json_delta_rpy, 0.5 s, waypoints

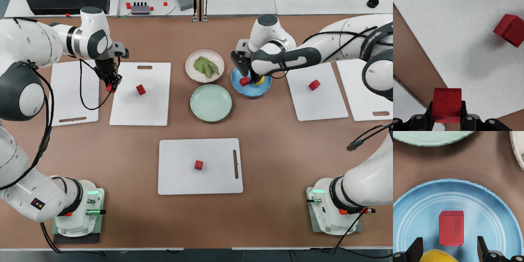R 563 -223 53, 0 1 -100, 89 46 0, 67. L 484 425 104, -27 12 -96, -48 -88 2, 32. Camera -92 26 1038, 36 1 -93, -1 -100 -1

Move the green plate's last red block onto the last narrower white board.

{"right": {"position": {"x": -3.6, "y": -1.4, "z": 2.2}, "rotation": {"roll": -0.1, "pitch": 0.0, "yaw": 0.1}, "grip": 0.76}, "left": {"position": {"x": 32.8, "y": 182.4, "z": -28.6}, "rotation": {"roll": 14.2, "pitch": 22.1, "yaw": -14.9}, "grip": 0.00}}
